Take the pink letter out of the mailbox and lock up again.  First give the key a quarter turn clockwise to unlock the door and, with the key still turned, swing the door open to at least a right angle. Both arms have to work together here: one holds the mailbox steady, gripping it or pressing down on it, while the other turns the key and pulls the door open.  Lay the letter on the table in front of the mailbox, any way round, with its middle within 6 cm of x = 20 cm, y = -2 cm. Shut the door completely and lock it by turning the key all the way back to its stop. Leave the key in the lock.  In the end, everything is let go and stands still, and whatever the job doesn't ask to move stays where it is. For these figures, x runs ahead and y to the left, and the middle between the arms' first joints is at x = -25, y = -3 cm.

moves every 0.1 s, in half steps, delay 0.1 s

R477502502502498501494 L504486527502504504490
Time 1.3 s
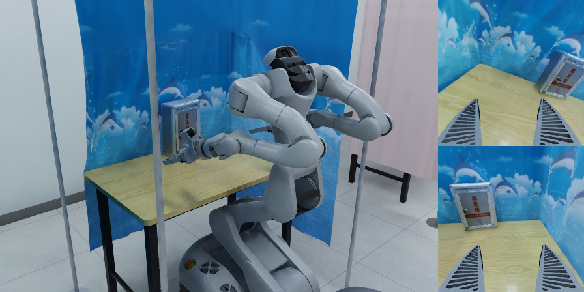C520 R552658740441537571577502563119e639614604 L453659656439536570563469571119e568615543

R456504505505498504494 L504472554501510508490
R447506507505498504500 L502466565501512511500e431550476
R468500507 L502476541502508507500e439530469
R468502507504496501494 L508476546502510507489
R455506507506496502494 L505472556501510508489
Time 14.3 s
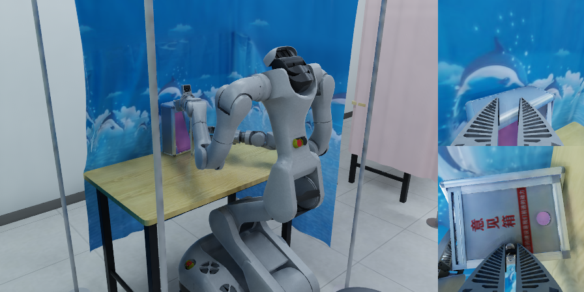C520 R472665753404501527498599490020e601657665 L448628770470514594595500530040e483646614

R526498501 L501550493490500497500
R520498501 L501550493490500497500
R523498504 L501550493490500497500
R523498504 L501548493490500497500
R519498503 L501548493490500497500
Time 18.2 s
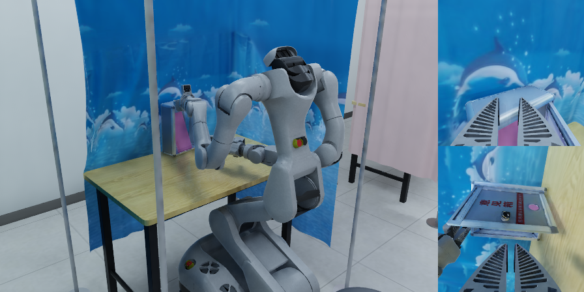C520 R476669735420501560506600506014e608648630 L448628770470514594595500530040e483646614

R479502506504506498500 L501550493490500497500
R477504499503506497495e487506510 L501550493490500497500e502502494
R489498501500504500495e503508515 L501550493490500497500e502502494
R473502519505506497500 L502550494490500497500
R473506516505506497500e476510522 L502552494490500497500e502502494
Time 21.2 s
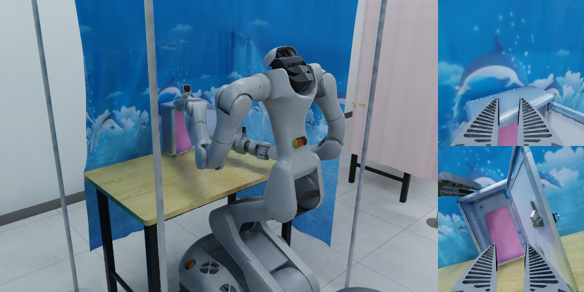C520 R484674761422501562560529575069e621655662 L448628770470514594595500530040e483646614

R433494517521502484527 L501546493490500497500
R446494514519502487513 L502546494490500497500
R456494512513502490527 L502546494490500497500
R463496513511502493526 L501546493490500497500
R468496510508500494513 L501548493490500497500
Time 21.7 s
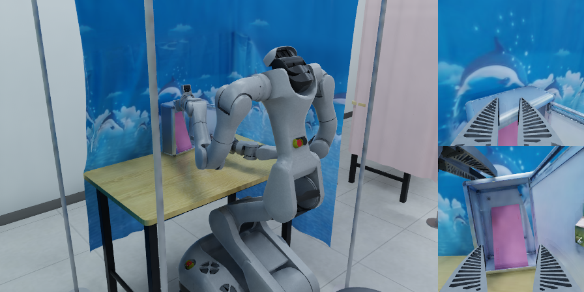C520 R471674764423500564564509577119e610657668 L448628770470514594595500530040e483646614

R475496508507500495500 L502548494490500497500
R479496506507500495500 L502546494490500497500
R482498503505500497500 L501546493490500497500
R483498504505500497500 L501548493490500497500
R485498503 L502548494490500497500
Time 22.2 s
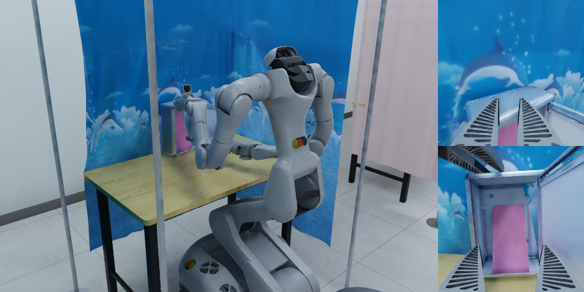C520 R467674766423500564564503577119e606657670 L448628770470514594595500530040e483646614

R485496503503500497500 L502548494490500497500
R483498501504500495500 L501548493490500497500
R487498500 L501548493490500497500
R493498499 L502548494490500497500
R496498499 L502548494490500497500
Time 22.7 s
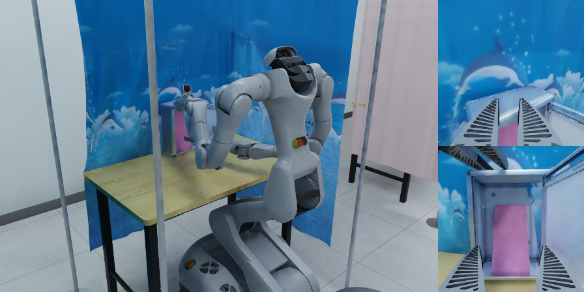C520 R466673767423500564564500577119e604657671 L448628770470514594595500530040e483646614

R497500497 L501546493490500497500
R497498497 L501546493490500497500
R497498497 L502546494490500497500
R497500497 L502546494490500497500
L501546493490500497500
L501548493490500497500
L502548494490500497500
L502546494490500497500
R476500519498500499500 L501546493490500497500
R454498539497500497500 L501548493490500497500
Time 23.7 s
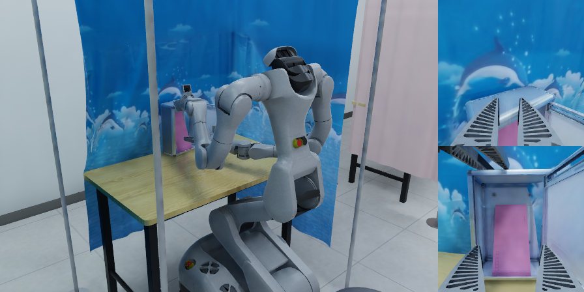C520 R462674769423501564564500577119e601656673 L448628771470514594595500530040e483646614

R459494533 L502548494490500497500
R460494532497500497500 L502548494490500497500
R456500533495498496500 L501548493490500497500
R461496530 L501548493490500497500
R468498525 L502548494490500497500
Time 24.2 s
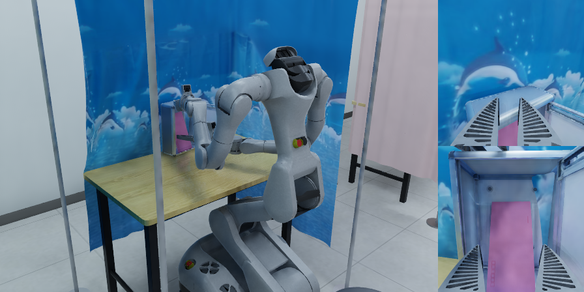C520 R453673776423504564564499577119e592655678 L448628771470514594595500530040e483646614

R473500522 L502548494490500497500
R476494516 L501548493490500497500
R485492508 L501546493490500497500
R486494507 L502546494490500497500
R488496508 L502546494490500497500
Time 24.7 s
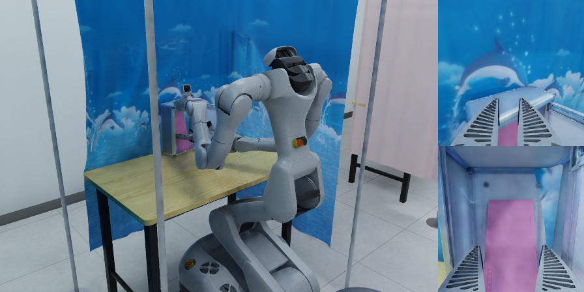C520 R449674780423505564564499577119e586654681 L448628771470514594595500530040e483646614

R488496508 L501548493490500497500
R489496507 L501548493488500498500
R489496507 L502548494488500498500
R489496507 L502546494491500498500
R489496507 L501546493491500498500
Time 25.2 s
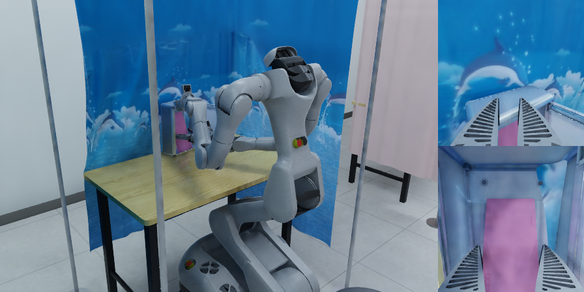C520 R446674782423505564564499577119e583652682 L448628771470514594595500531040e483646614

R492494504 L501548493490500497500
R497494500497500500495 L501548493490500497500
R498496499497500500495 L501548493490500497500
R502502501499500502491 L501548493490500497500
R503506503499500502491 L501548493490500497500
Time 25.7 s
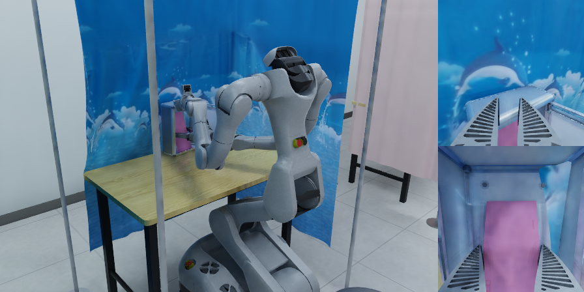C520 R445673783423505564564499577113e582652683 L448628771470514594595500531040e483646614

R502504501497500500491 L501548493490500497500
R502504501497500500495 L501548493490500497500
R502504501498500499495 L501548493490500497500
R503504500500500500495 L501548493490500497500
R502504501500500500505 L501548493490500497500
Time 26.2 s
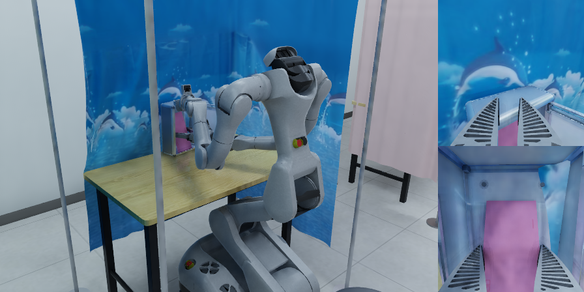C520 R445673783423505563564500577112e582652683 L448628771470514594595500531040e483646614

L501548493490500497500
R502504501 L501548493490500497500
L501548493490500497500
L501548493490500497500
L501548493490500497500
L501548493490500497500
R513478490 L501548493490500497500
R527454481 L501548493490500497500
R546466468 L501548493490500497500
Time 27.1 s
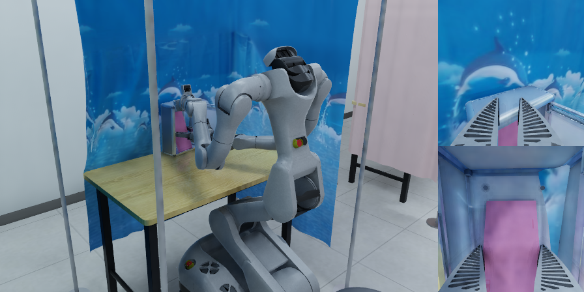C520 R447668780423505563563500577112e586653682 L448628771470514594595500531040e483646614

R557492457 L501546493490500497500
R563504454 L501546493490500497500
R542506472 L501546493490500497500
R540506471 L502546494490500497500
R551500462498502499500 L502546494490500497500
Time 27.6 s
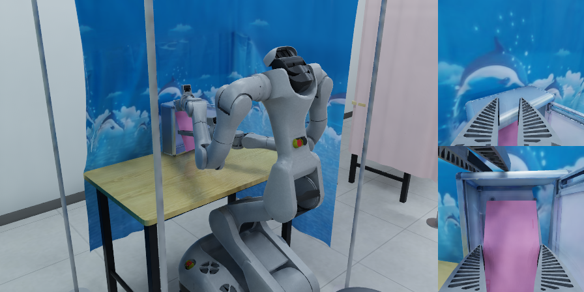C520 R458666771423505563563500577112e600656676 L448628771470514594595500531040e483646614

R559502453 L501546493490500497500
R537504471 L501548493490500497500
R531508466498500493500e533500468 L502548494490500497500
R537508450493498489500e539498460 L502546494490500497500
R540512437492498488500 L501548493490500497500
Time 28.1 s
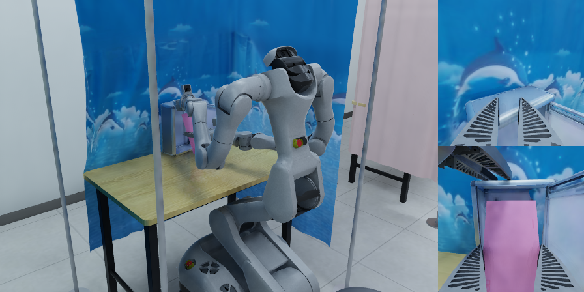C520 R468667760423510563563501578112e610657669 L448628771470514594595500531040e483646614

R527510462495500493500 L501548493490500497500
R521514460493500489500 L501548493490500497500
R522518443490498484500 L501548493490500497500
R521520429487496484500 L501548493490500497500
R513514456491498489500 L501548493490500497500
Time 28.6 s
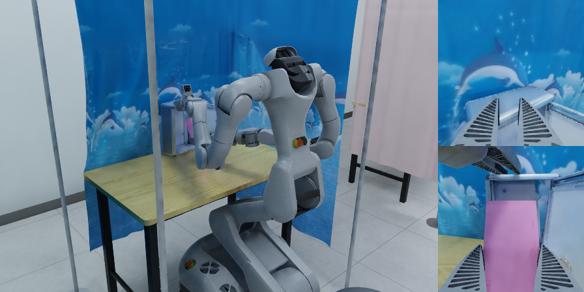C520 R474671747424524560562500578112e616656662 L448628771470514594595500531040e483646614

R513514456492498488500 L501548493490500497500
R518516442489498485500 L501548493490500497500
R521520429486496483500 L501548493490500497500
R513510456491498489500 L501548493490500497500
R512510455492498491500 L501548493490500497500
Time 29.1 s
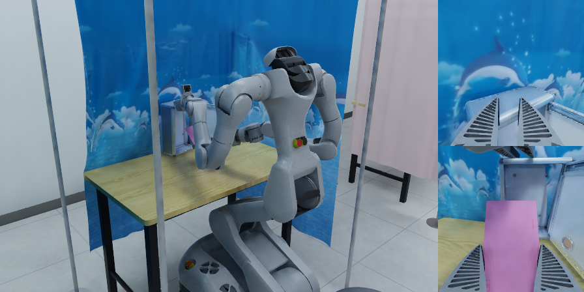C520 R478675735426538556560499580112e617655657 L448628771470514594595500531040e483646614

R518516439489498485500 L501548493490500497500
R520518430486498483500 L501548493490500497500
R512508458492498491500 L501548493490500497500
R511514459492498491500 L501548493490500497500
R515528445487498484500e471496463 L501546493490500497500
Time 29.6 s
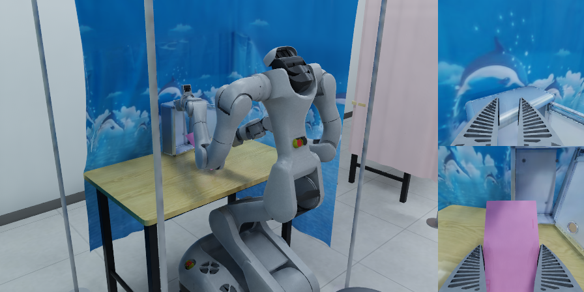C520 R482680722431551551559498581112e614655651 L448628771470514594595500531040e483646614

R514526441486498486500 L501546493490500497500
R507530467491500489500 L501548493490500497500
R502538486494500492500 L501548493490500497500
R495540496495500493500 L501546493490500497500
R493532502 L501546493490500497500
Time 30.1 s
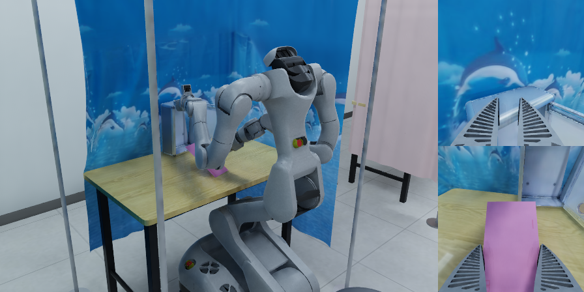C520 R484689714436562546558499582112e610654647 L448628771470514594595500531040e483646614

R495524506498500499500 L501546493490500497500
R496510507 L502546494490500497500
R496508507 L502546494490500497500
R496510507500500500500 L501546493488500498500
R496510507e499504517 L501548493490500499500
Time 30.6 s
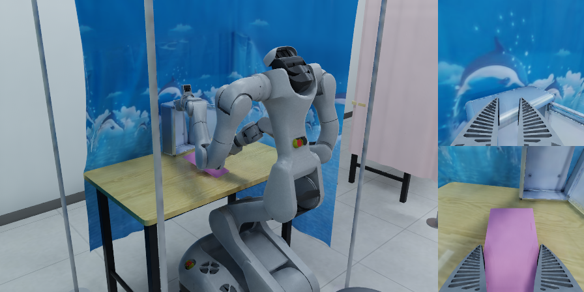C520 R483694714437563544557500582111e609655648 L448628771470514594595500531040e483646614

R496506507 L502546494491500498500
R498504512500502500500 L502546494490500497500
R496506507 L501546493490500497500
R496506507 L501546493490500497500
R496502507 L501548493490500497500
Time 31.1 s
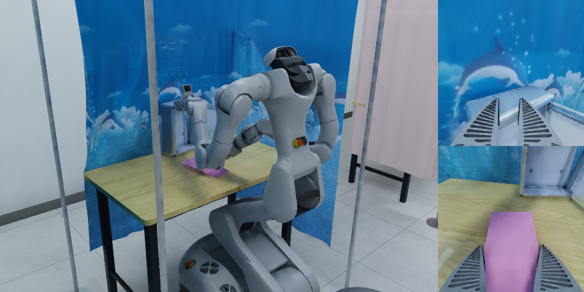C520 R483698714437564544557500582111e609655649 L448628770469514594595500531040e483646614

R498496506 L501548493490500497500
R498494506e498502512 L501548493490500497500
R498494506e498502512 L501548493490500497500
R498494506 L501548493490500497500
R497494503 L501548493490500497500
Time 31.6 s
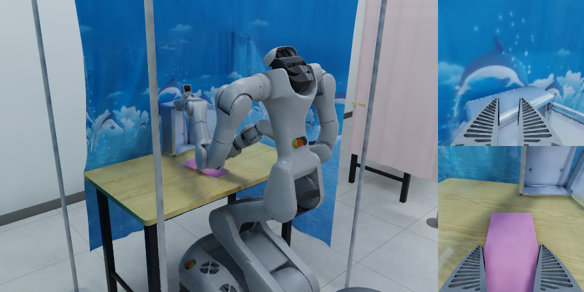C520 R483698715437564544557500582111e609655650 L448628770469514594595500531040e483646614

R497494503 L501548493490500497500
R499496504 L501546493490500497500
L501546493490500497500
L501548493490500497500
L501548493490500497500
L501546493490500497500
L501546493490500497500
L501548493490500497500
R500500500498500499514 L501548493490500497500
R500500500498500499510 L501546493490500497500
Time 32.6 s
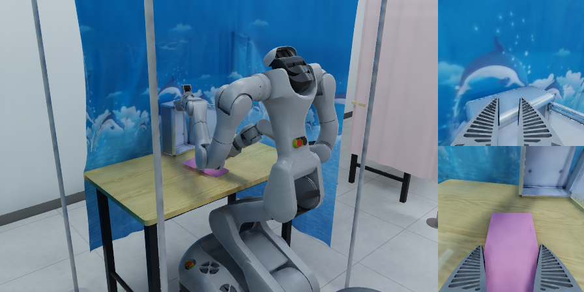C520 R482697715437564544557500582113e609655650 L448628770469514594595500531040e483646614

R501502498498500499507 L501546493490500497500
L501546493490500497500
L501546493490500497500
L501546493490500497500
R514458496500502503500 L501548493490500497500
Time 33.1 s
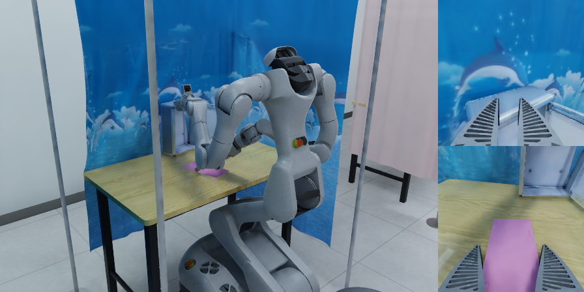C520 R483697715437564544557500582119e610655650 L448628770469514594595500531040e483646614

R528414495499502507500 L501548493490500497500
R536428510493508520495 L501546493490500497500
R538458530488512529495 L501546493490500497500
R538482535488512532491 L501546493490500497500
R537488537488512532492 L501546493490500497500
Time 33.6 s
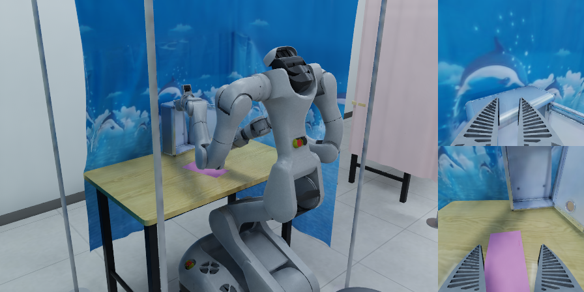C520 R490681721429553546562517577111e619652645 L448628770469514594595500531040e483646614

R540492536488514532491 L501546493490500497500
R537494537488514532494 L501546493490500497500
R537494537488512532491 L501546493490500497500
R537492540488514532493 L501546493490500497500
R537492540488514532491 L501546493490500497500
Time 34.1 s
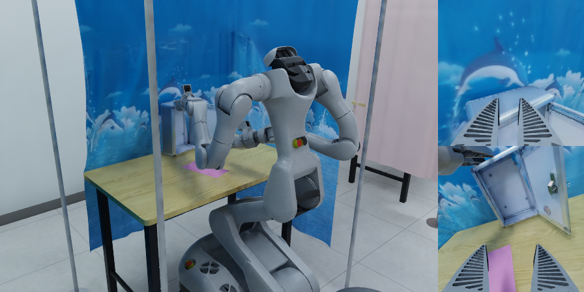C520 R499677734421533551561545565092e631646637 L448628770469514594595500531040e483646614

R538490542488514532494 L501548493490500497500
R538490545488514532492 L501546493490500497500
R538488545490516533494 L501546493490500497500
R536488547490516533491 L501546493490500497500
R538488548487514534494 L501546493490500497500
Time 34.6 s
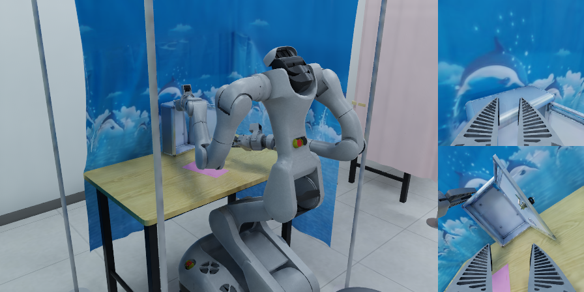C520 R507673744420516558552566554077e630644632 L448628770469514594595500531040e483646614

R538488551487514534492 L501546493490500497500
R535486551487514531495 L501546493490500497500
R533484557484514531493 L501546493490500497500
R532480561481512531495 L501546493490500497500
R531482563478510529494 L501546493490500497500
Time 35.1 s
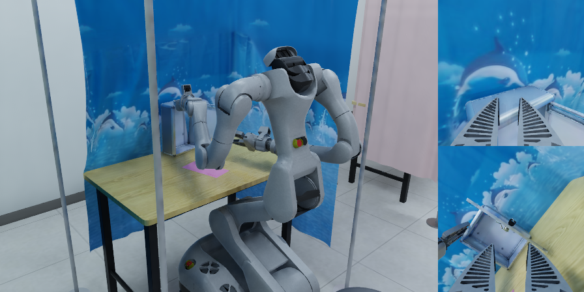C520 R516669758425502566535586537064e624646632 L448628770469514594595500531040e483646614

R525484560475508526500 L502546494490500497500
R519486561474506525494 L502546494490500497500
R516484561474504525500 L501546493491502498500
R489486556476504525495 L501548493491502498500
R463490553476504525500 L501546493490500497500
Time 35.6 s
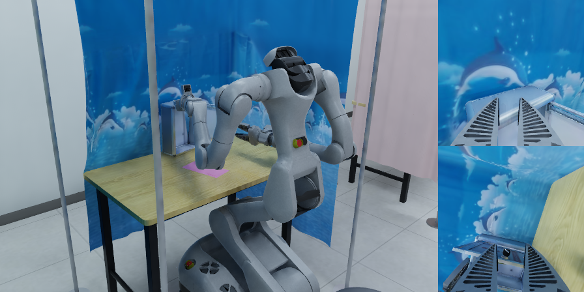C520 R521666774429501570515598514054e617650638 L448628770470514594595500530040e483646614

R442492535478502523500 L501546493490500497500
R429492516482500519500 L502548494490500497500
R439496504487498515500 L501548493490500497500
R455496475491500511500 L501548493490500497500
R457500448492500509500 L502548494490500497500
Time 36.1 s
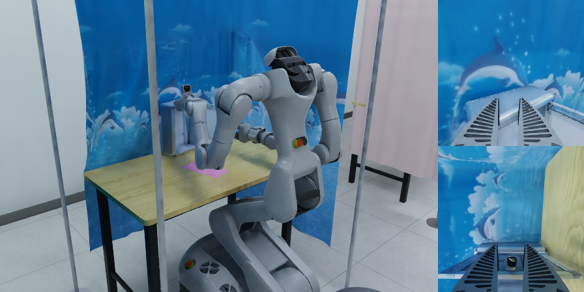C520 R507664776429500570499600499053e606653641 L448628770470514594595500530040e483646614

R467504449492500506500e503488466 L502548494490500497500
R465506455e511492478 L501548493490500497500
R458504454 L501548493490500497500
R457504455501498498500 L502548494490500497500
R450504463 L502548494490500497500
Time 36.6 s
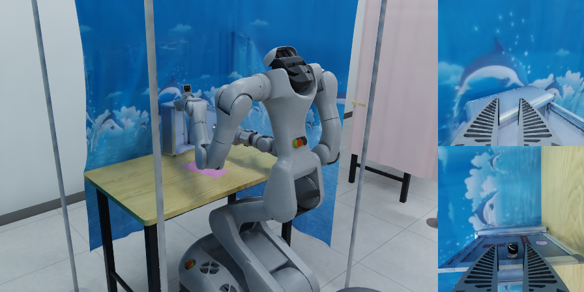C520 R495664764428500569496600496053e604650635 L448628770470514594595500530040e483646614

R442506466500498500500 L501548493490500497500
R441500471e497504510 L501548493490500497500
R441498476501498498500e497508519 L502548494490500497500
R439502482 L502548494490500497500
R439500482501498498500 L501550493490500497500
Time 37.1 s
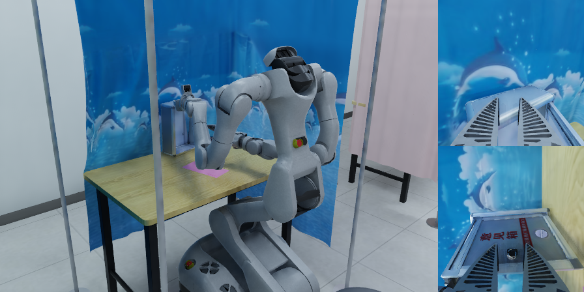C520 R480665756426501567497600495053e600650636 L448628770470514594595500530040e483646614

R434498488e474508525 L501550493490500497500
R430498499500498500500e472510536 L502550494490500497500
R435498502503496500500 L502550494490500497500
R438496508 L501548493490500497500
R441494510500498500500 L501548493490500497500
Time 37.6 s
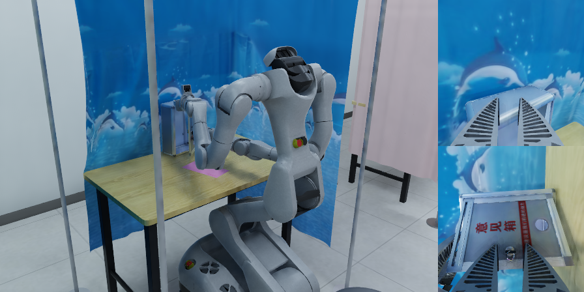C520 R462666755424501565497600495053e592652643 L448628770470514594595500530040e483646614

R458492509e483508533 L502548494490500497500
R467494508e491508535 L502548494490500497500
R474500515 L501548493490500497500
R474498512503498500500 L501548493490500497500
R482498506 L502550494490500497500
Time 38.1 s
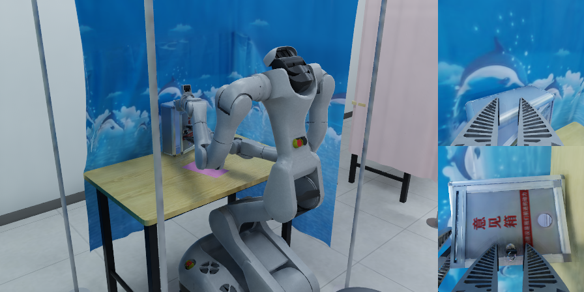C520 R455665757424501565497600495053e587652649 L448628770470514594595500530040e483646614

R485498505 L502550494490500497500
R485498505 L501548493490500497500
R485498505e502506523 L501548493490500497500
R486498504e503506524 L502548494490500497500
R492500509 L502548494490500497500
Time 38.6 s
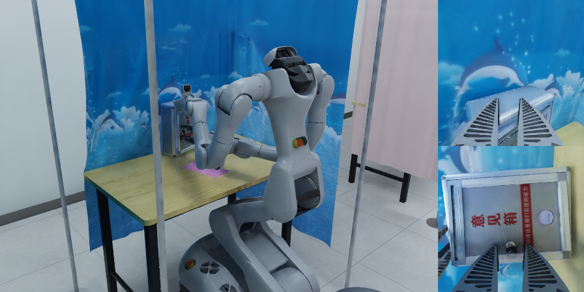C520 R451665758423501564497600495053e585653652 L448628770470514594595500530040e483646614

R492500509 L501548493490500497500
R490498505 L501548493490500497500
R493498502 L502548494490500497500
R496498502 L502550494490500497500
Re505504510 L501550493490500497500
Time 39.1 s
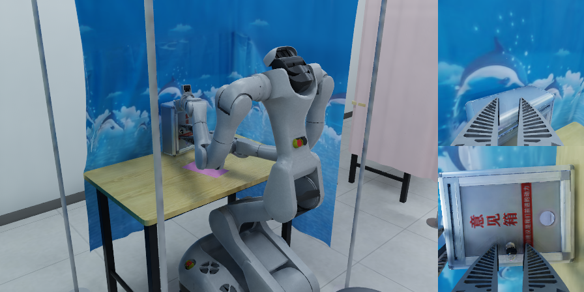C520 R450665759423501564497600496053e584653655 L448628770470514594595500530040e483646614

Re506504508 L501548493490500497500
L502548494490500497500
L502548494490500497500
L501548493490500497500
L501550493490500497500
L502550494490500497500
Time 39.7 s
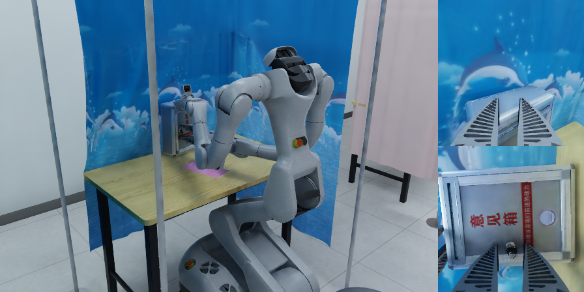C520 R450665759423501564497600496053e585653656 L448628770470514594595500530040e483646614

L502550494490500497500
L501550493490500497500
L501548493490500497500
L502548494490500497500
R501502498499498502495 L502548494490500497500
R504506498499496502495 L501548493490500497500
R503506497498498499490 L501550493490500497500
R503504500498500499490 L502550494490500497500
